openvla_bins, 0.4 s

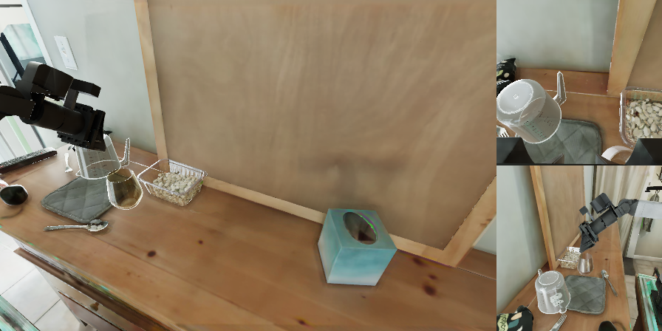R -418 -51 660, 10 8 99, 96 27 -12, 36. Camera 531, 4 -82 -56

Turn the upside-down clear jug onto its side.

124 124 176 150 97 118 84
